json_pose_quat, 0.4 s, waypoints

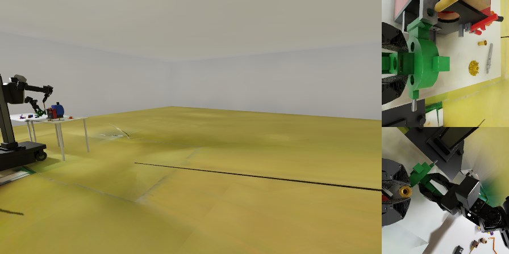R 392 -10 313, -32 38 -87, 77 64 0, 20. L 311 24 126, -5 -71 -70, -100 6 1, 38. Camera -1644 -3842 562, 90 38 -21, 39 -92 0
{"right": {"position": [0.392, -0.010, 0.313], "rotation": [0.235, -0.409, -0.875, -0.108], "gripper": 0.020}, "left": {"position": [0.311, 0.024, 0.126], "rotation": [0.283, 0.633, -0.672, 0.260], "gripper": 0.038}}

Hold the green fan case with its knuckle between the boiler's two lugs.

{"right": {"rotation": [0.235, -0.410, -0.875, -0.108], "gripper": 0.000}, "left": {"position": [0.317, 0.025, 0.125], "rotation": [0.282, 0.633, -0.673, 0.260], "gripper": 0.000}}
